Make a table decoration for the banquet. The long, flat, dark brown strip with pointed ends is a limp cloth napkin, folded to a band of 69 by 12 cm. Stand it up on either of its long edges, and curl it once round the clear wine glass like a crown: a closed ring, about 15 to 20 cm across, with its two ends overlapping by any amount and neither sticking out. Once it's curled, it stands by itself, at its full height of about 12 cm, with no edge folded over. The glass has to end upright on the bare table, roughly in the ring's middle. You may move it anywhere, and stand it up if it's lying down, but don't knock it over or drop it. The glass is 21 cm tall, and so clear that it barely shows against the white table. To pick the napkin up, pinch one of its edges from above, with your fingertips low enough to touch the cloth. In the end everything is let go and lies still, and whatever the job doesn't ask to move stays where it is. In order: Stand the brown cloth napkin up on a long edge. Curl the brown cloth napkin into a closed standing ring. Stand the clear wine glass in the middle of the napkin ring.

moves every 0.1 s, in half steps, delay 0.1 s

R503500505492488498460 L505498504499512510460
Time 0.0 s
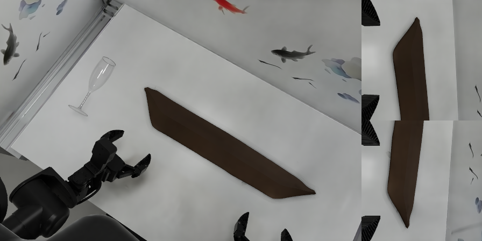C575 R565720238533559574591500459105e519629127 L472723296552561559575499434105e392631209

R504500511481476494460 L509498509499526519460
R511492519479468491460 L517488518500532521460e461506571
R512488523480468493460e581502499 L518490516498530522460e466506575
R511492519480470493471e583504505 L519490515500532521470
R508490523480468493481 L521490514499532519480
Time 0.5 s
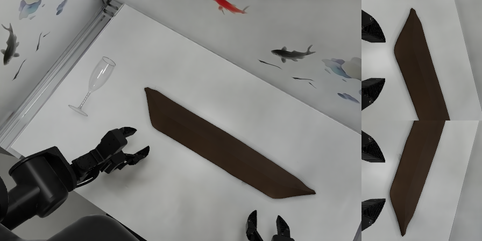C575 R566721239520570568598491480055e532630126 L473723297552572546558509419055e385632222

R507492521479468491491 L519490515498532522490
R511490524481468490500 L520488516500532521500
R507492521480468493500 L521488518500532521500
R509492520480470493500 L518492516498530522500
R510490522480470493500 L520490516500530521500
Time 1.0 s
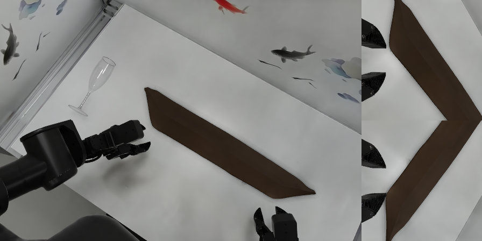C575 R568720242507582556598485510041e552631132 L476722300547583529531515406041e384634241

R508492523480468493500 L520490516500532521500
R511492524479468491500 L519490515500532521500
R510492522479468491500 L518490517500532521500
R510492522480468493500 L518492516498532522500
R512496518479470491500 L517494518498532522500
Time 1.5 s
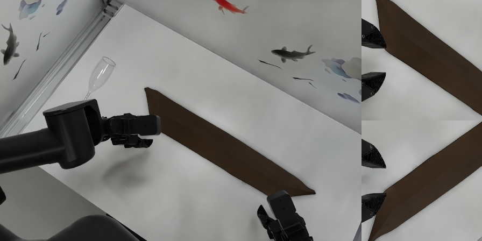C575 R569719245498592540591484539041e570631146 L479721302536592515501516401041e389634264

R514498517479470491500 L516494516500532521500
R511496519479468491500 L514494517501532522500
R514496517479468491500 L514494517499530523500
R514496517477468492500 L515492519501532522500
R516498516479472491500 L512494518500530521500
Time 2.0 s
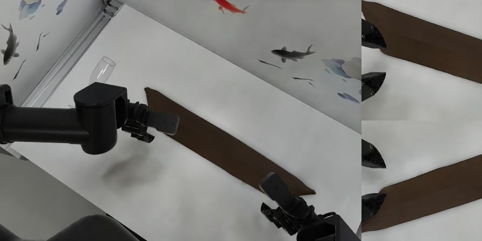C575 R571719248496598520575490565041e584628163 L482720305520598505471511405041e399631284

R516496516482476492500 L509496516501526518500
R507498512486480496500 L510496515500520513500
R508498514488480495500 L510496510499520514500
R508498511485480494500 L510496510499522514500
R507498512485480494500 L511496512500520513500
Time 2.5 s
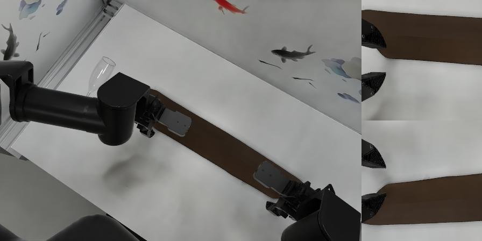C575 R573719250498600504560498580041e589625176 L484719308505600501451503413041e409627295

R506498511494488497500 L507498508502510508500
R504500507 L505498504
hold
hold
hold
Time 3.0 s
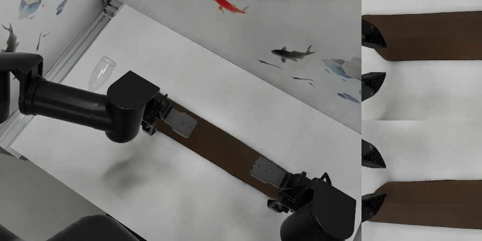C575 R574719252499600500554500584041e590624181 L485719309501600501445501416041e413626298

hold
R504530503 L504530503498502501500
R505556504 L505558504
R503566501 L503566501
R500542500 L500542500
R499534498 L502534499
R498534501 L503532501
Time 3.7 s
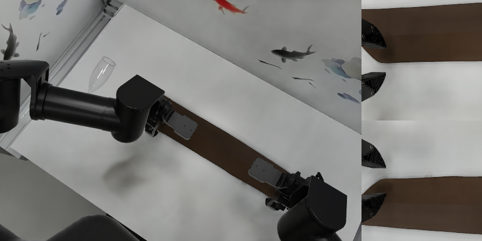C575 R575729253500600500554500584041e587628182 L486729310500600501445501417041e416630296

R498536496 L501534497
R499528498 L499528498
R496522497 L501522497
R497518499 L501518497
R497516499 L502514499
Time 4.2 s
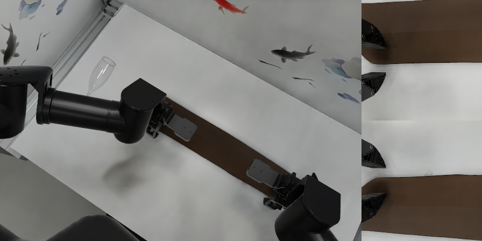C575 R576736253500600500554500584041e585630184 L486736310500600501445501417041e418632294

R497514499 L501514497
R496514500 L504514498
R495516498 L503514496
R496512497 L501510497
R496506497 L501506497
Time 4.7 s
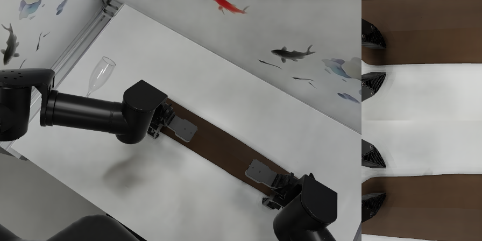C575 R576739253500600500554500584041e584631184 L486739310500600501445501417041e419633293

hold
hold
hold
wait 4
R500500500499500498460 L500500500499502498460
R500500500499500498460 L500500500499502498460
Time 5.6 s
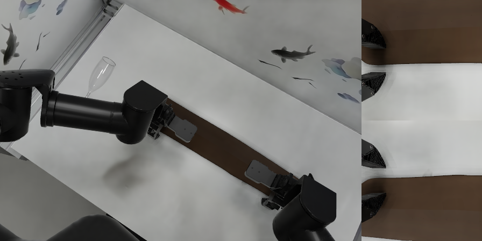C575 R575739253500600500554500584036e584632184 L487740310501600500444501417036e420633293

R499500498500500500469 L496500502500500500470
R502500499500500500489 L498498501500500500489
R503498501500500500492 L498498501500500500492
R503498501499500498492 L500500500500500500492
R503500501499500498492 L500500500500500500492
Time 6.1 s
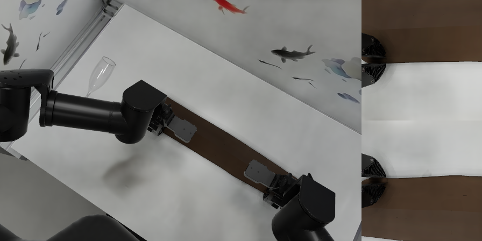C575 R575740253500600500554500584009e583632184 L486740310501600500444500417009e419633293

hold
hold
hold
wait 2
R498456501500500500506 L502456499500500500506
R495412503 L505412497
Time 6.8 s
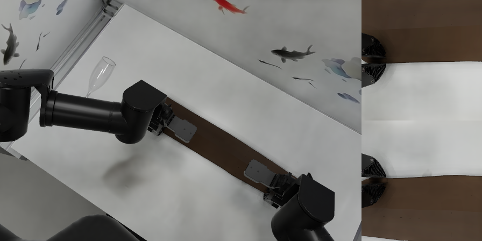C575 R575738253500600499554501584009e584631184 L486738309501600499444500417009e419632294

R499388510 L509390504
R499386507 L508390502
R493388499 L503390496
R487390493 L498390492
R464412472 L475412470
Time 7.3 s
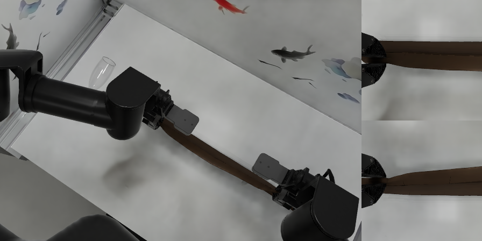C575 R574712252500600498555501583009e591623181 L486712309500600499445500417009e413624299

R445432453 L455432451
R434466441 L445466441500500500500
R438488445 L451488443
R445500448 L454500445
R461502462e490512478 L468502463
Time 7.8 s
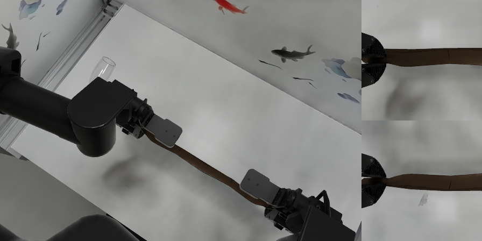C575 R563701242501600500555499583009e593619177 L475701298501600501445501416009e403618299

R469504469e488514477 L475504470
R469508469 L477506474500498500500e482512480
R467508473500498504500 L476508472e481514478
R472508479 L479508475
R479504482 L486504483
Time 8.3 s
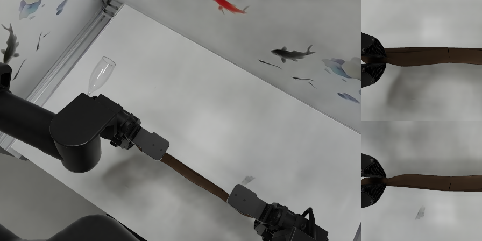C575 R556702235500600500554500584009e591622174 L468702292501600501446501416009e397619295

R484502484 L491502487
R485504485 L492502489
R486504487 L492502489
R486502487e486516487 L492504489
R484502488e484518484 L492504489e490512482
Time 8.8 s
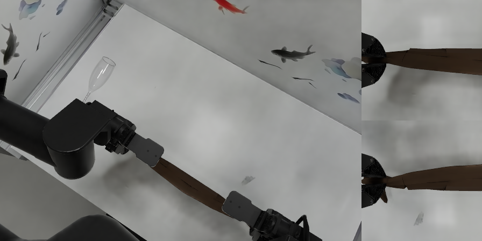C575 R554703232500600501554499584009e590623173 L465703289501600500446501416009e395619293

R483506486 L493502490e490514482
R492504493 L496504493
R495502498
R496500497
hold
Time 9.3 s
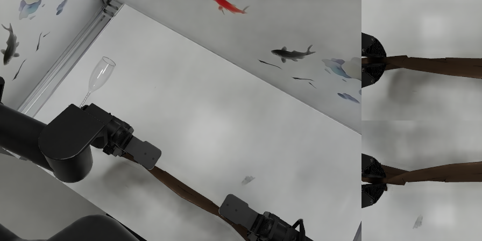C575 R552703231500600500554500584009e588625171 L464703287501600500446501416009e393620291

hold
hold
hold
hold
hold
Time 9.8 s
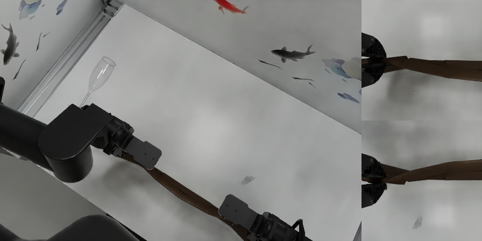C575 R552703231500600500554500584009e588625171 L464703287501600500446501416009e393620291

hold
hold
hold
hold
hold
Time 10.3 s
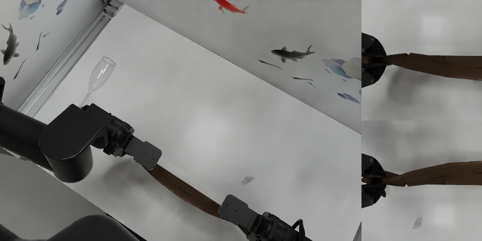C575 R552703231500600500554500584009e588625171 L464703287501600500446501416009e394620291

hold
hold
hold
hold
hold
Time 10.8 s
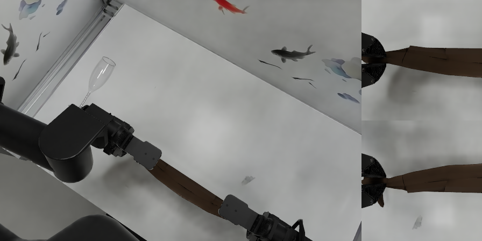C575 R552703231500600500554500584009e588625171 L464703287501600500446501416009e394620291

hold
hold
hold
hold
hold
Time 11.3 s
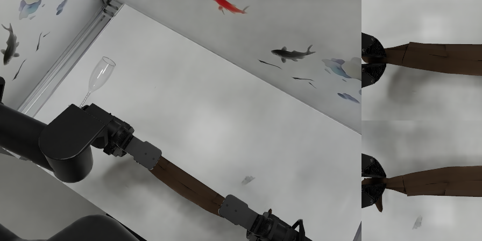C575 R552703231500600500554500584009e588625171 L464703287501600500446501416009e394620291

hold
hold
hold
hold
hold
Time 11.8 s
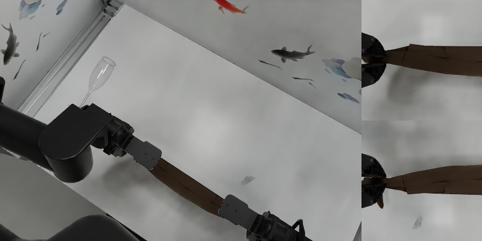C575 R552703231500600500554500584009e588625171 L464703287501600500446501416009e394620291

hold
hold
hold
hold
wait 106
R500512500500500500490 L500502500501500502490
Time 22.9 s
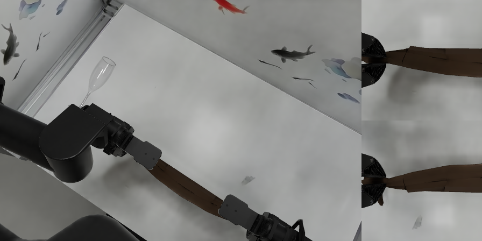C575 R552703231500600500554500584009e588625170 L464703287501600500446501416009e394620291

R500522500 L500506500
R498530501 L499508498
R496530502 L499508498
R493528504e474526489 L496508500
R489524506e473528492 L493508504e483504482
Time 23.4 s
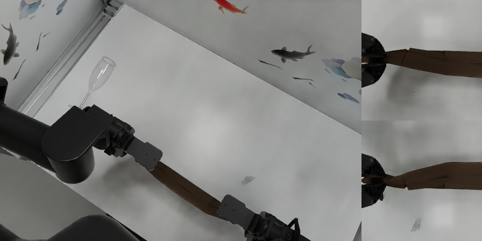C575 R552708231500600500554500584009e586628169 L465704287500600501446501416009e394621291

R479522507 L482508510e474498478
R475516513 L473508513
R473512517 L470506516
R475508521e472530515 L474506519
R484506513e473524501 L482504510
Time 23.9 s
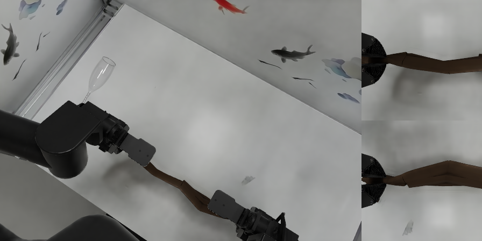C575 R547712234500600500554500584009e581633171 L460706290500600501446501416009e389619288

R484508504 L485506510
R488504507 L484510509
R487502509 L484508509
R493500508e484514500 L489508506
R494498506e481514494 L493510504
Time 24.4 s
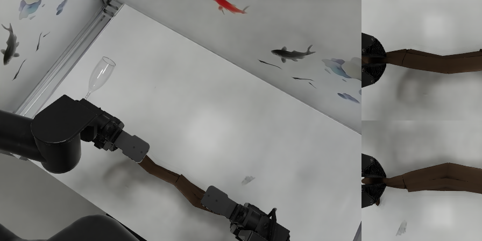C575 R543713236500600500554500584009e577637173 L457708292500600501446501416009e386616287

R492502502 L491512505
R495502503 L492508502
L495508503
L498510501e496508489
L498508501e496508489
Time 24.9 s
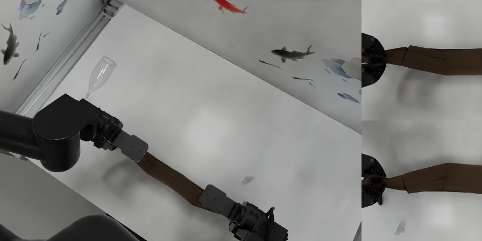C575 R542713236500600500554500584009e575638172 L456710293500600501446501416009e385616286

Re488508491 L498506496
Re488508491
R498502496
hold
hold
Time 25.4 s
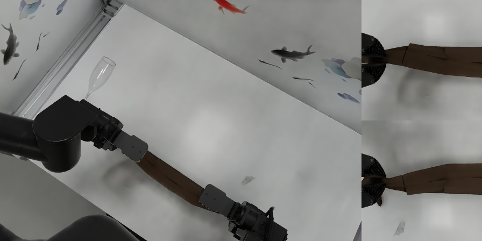C575 R542713236499600500554501584009e574639171 L456711293500600501446501416009e385617285

hold
hold
hold
hold
hold
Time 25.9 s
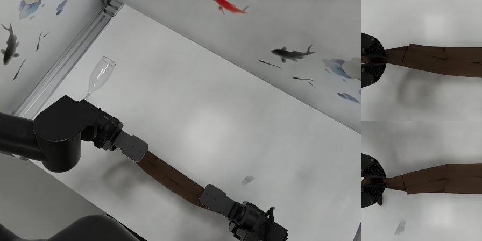C575 R542713237500600500554500584009e574639171 L456711293500600501446501416009e385617285

hold
R500498500 L496498502
R500496500 L493496504
R499496503 L492496507
R500494504 L493496508
R502496504 L495498507
R502498504e492506493 L498498508
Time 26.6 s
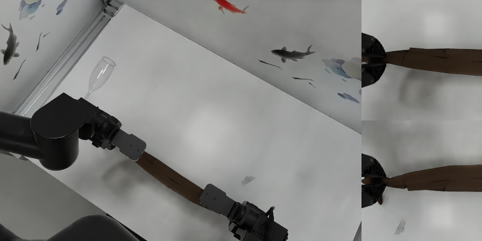C575 R542712237499600500554501584009e574639171 L455711294500600500446500416009e384616285

Re491506491 L498500505
L497500504
L497500504
hold
L497498504
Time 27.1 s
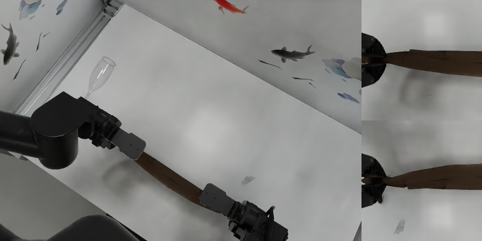C575 R542712237499600500554500584009e573640170 L455711294500600500446501416009e384616285

hold
hold
hold
hold
hold
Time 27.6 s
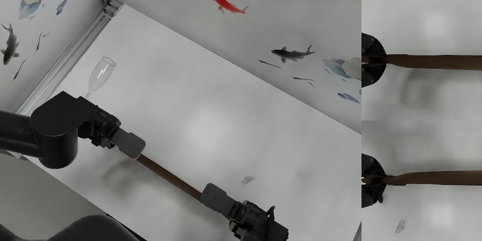C575 R543712237500600500554500584009e573640170 L454710294500600501446501416009e384616285

hold
hold
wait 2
R503500505499494498492 L503500505499504498492
R508500511499490498492 L507502510499508498492
R512498523500484500492 L512502518502516499492
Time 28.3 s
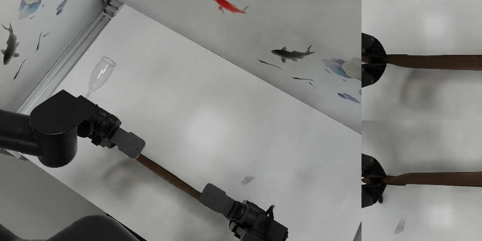C575 R543712237500600499552501586009e573640170 L455710295501600500444501417009e384615285

R518498529502480499492 L519500522502522499492
R522498536502474499492 L523500526500526500492
R521498539502470499492 L528500530500530500492
R524496548502470499492 L533502535500532500492
R524496548501470497492 L534502534500532500492
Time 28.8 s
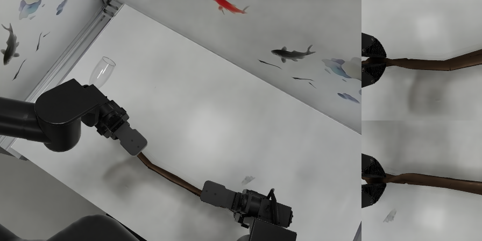C575 R545713245499600499532501595009e577637173 L460710301501600500427501431009e385614288

R524496553503470496492 L537500535500530500492
R519496547502474499492 L535500531500526500492
R514496534502484499492e520484528 L526500522502518499492
R510496531502486499492e518484524 L520500516500514500492
R509498525502484499492 L519502510498514501492
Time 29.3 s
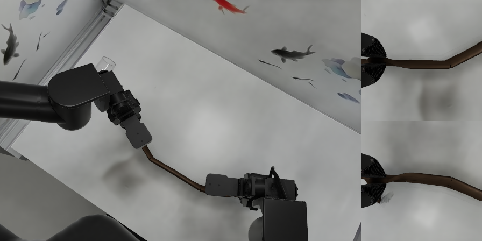C575 R549713254500600499511501599009e581634180 L467710308501600500414501449009e390615292

R511498524502486499492 L520502512500514500492
R506498519500490500492 L516502509500512500492
R506498515500494500492 L512500505500508500492
R500498513500494500492 L512500505500508500492
R501498515502492499492 L512502505500508500492
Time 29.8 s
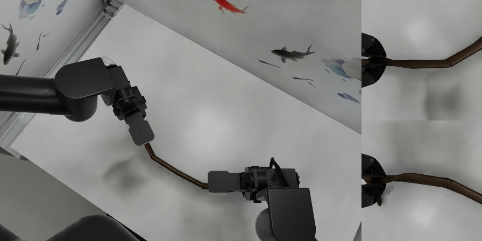C575 R551713259500600499501501600009e583632183 L471711311501600500410501457009e392616293

R501498515502490499492 L513502507500508500492
R500498513500492500492 L512500505500508500492
R499498510 L508500502
R498498505 L504502498
L503502496
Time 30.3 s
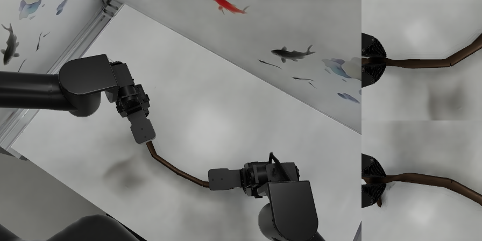C575 R552712261501600500496500600009e584632185 L473710313501600500408501462009e394616294

L503502496
L503502496
L503502496
hold
hold
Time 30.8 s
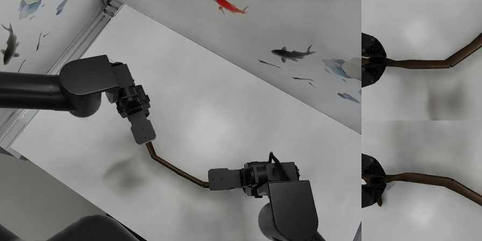C575 R552712261501600500496500600009e584632186 L473711312501600500408501462009e394617294

hold
hold
R498500513501486502492 L515500506500516500492
R495500525501474502492 L531500511500532500492
R502500533500470500492 L540498515500538500492
R502500533500470500492 L539498517500538500492
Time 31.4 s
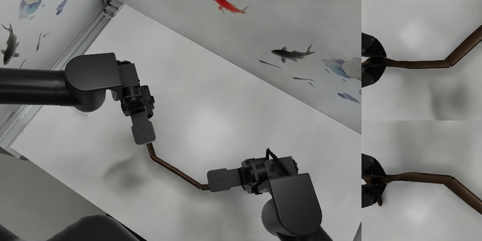C575 R550712264499600500483500599009e584630188 L477711313501600499403501476009e398617296

R502498533502470499492 L539498517500538500492
R501498531502470499492 L538498516500538500492
R497500529499470498492 L538498511500538500492
R499500528499470498492 L537500509500538500492
R496500527500470500492 L539500509502538499492
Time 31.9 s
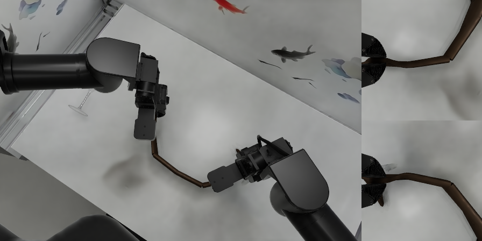C575 R549712271499600500456500590009e585628196 L486711315500600498401501512009e408619301

R498500526502472499492 L539498509502538499492
R496500527501470497492 L540498506500538500492
R495500528499470498492 L540498506500536500492
R495500528500470500492 L540498503500536500492
R496500527502470499492 L542500502500538500492
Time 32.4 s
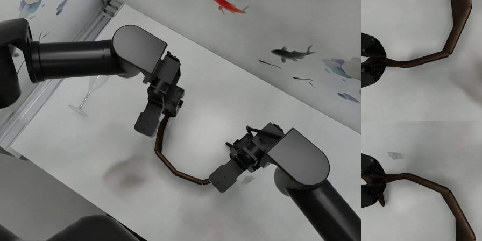C575 R547712278499600499433500574009e585625205 L496711316500600498411501545009e421619305

R496500527500472500492 L542500502502538499492
R495500525499474498492 L538498502502534499492
R499500519501482497492 L525498500500522500492
R500500516502486499492 L522498502500516500492e533504498
R500502513500488500492 L519500501500516500492
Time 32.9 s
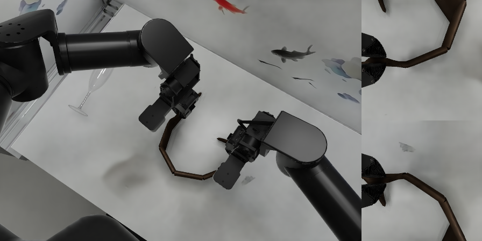C575 R545712283500600500419500559009e583622214 L504711315500600499426501567009e433618308

R501500515500490500492 L523500497499512498492
R500500512499492498492 L517498498500510500492
R501500511499492498492 L513500500500510500492
R499500510500492500492 L513500500500510500492
R502500508 L509500500500506500492
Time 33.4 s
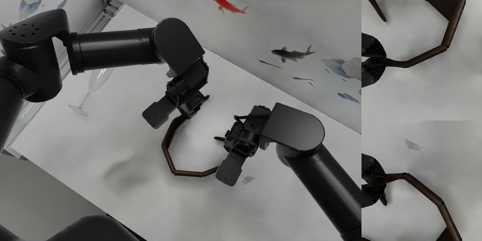C575 R544712286499600499414500550009e581621218 L509711315500600499435501576009e439618308

R504506503 L504502498
R503510501 L500508500
R502508499 L499506498
R501506497 L499504498
R501504497
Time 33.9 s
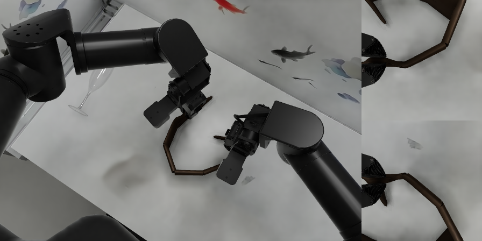C575 R544713287499600500413500549009e580620219 L510711315500600499436500577009e441618308

R501504497
R501504497
R501504497
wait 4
R500498500500500500534 L500500500500500500538
R500496500500500500534 L498500501500500500538
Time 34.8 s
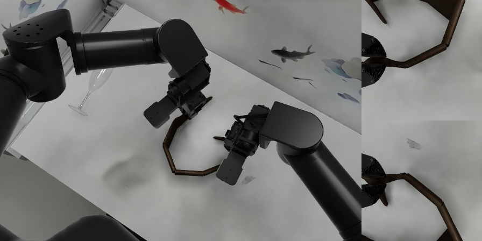C575 R544713287499600500413500549011e580620220 L509712315500600499436501577011e441618307

R502484504502484499529 L504504511501500497532
R505474509502466499512 L510510522503500496514
R508478519501460497500 L515514528504498495500
R510488522501462497500 L521514525504498495500
R507494521502460499500 L519516522504498495500
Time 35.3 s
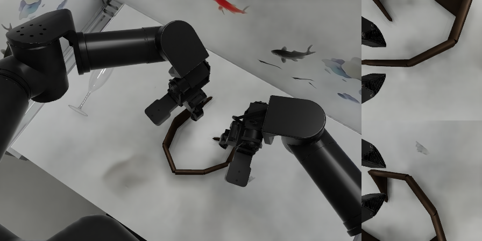C575 R544711288500600500404500529042e580616224 L511714319502600500436501577045e442618307

R509494520502460499500 L520518521506500494500
R509492520501462497500 L519520519506500494500
R509492520501462497500 L520522516504498495500
R507494521501462497500 L518522516504498495500
R506494519501462497500 L518524516504500495500
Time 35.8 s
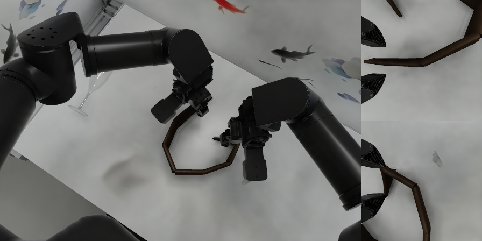C575 R545710292500600500400500493042e575610234 L516719323507600505436501577045e446619306

R503494519500460500500 L518526516504500495500
R505494518500460500500 L517526514503500494500
R503496514502462499500 L512526514505500493500
R499498510502466499500 L508524511506498494500
R495498507502474499500 L507518505
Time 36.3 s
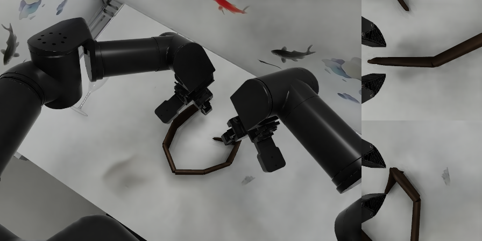C575 R546710295499600500408499460042e571604240 L520726327512599509436501577045e449620305

R496500509502472499500 L505508502
R495502512503464501500 L501502502
R495502512503458501500
R496502509503458501500
R498502508502460499500
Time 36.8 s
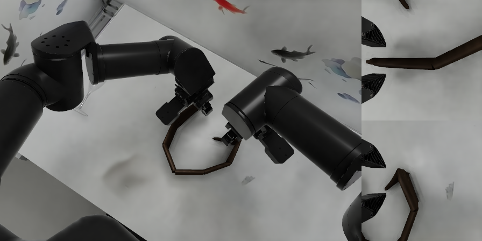C575 R544712297498600501424499435042e570599243 L521728327513599510436501577045e449621304

R498502508502460499500
R496502509503458501500e506490499
R498502508503458501500e509494495
R496502502501478502500
R501502497500494500500
